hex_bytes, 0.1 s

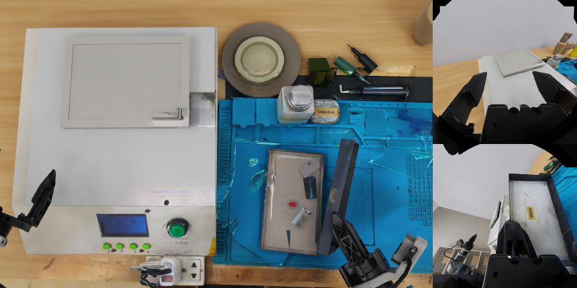R 155 707 15, -44 10 89, 38 92 8, 2. L -282 623 83, 35 26 90, 94 -4 -35, 82. Camera 853, -3 98 18, 100 3 0

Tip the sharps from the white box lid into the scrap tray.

84984E7FC7417B170AFFF800800800800800800000
